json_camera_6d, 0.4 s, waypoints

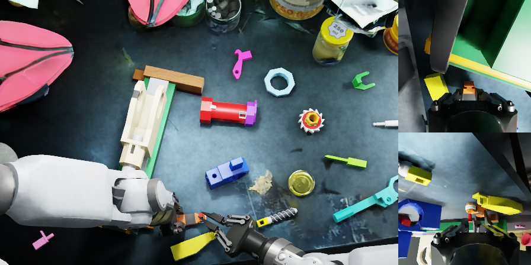R 10 183 1241, -73 -31 61, -54 81 -24, 9. L -38 193 1262, 26 26 93, -12 -95 30, 23. Camera 1278, 0 -31 -95
{"right": {"position": [0.010, 0.183, 1.241], "rotation": [0.415, 0.504, 0.758, -0.542, 0.806, -0.239], "gripper": 0.009}, "left": {"position": [-0.038, 0.193, 1.262], "rotation": [-0.958, 0.188, 0.218, -0.118, -0.946, 0.301], "gripper": 0.023}}

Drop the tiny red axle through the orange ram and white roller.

{"right": {"position": [0.011, 0.186, 1.246], "rotation": [0.415, 0.505, 0.757, -0.543, 0.805, -0.240], "gripper": 0.000}, "left": {"position": [-0.039, 0.193, 1.262], "rotation": [-0.957, 0.189, 0.219, -0.117, -0.946, 0.302], "gripper": 0.000}}
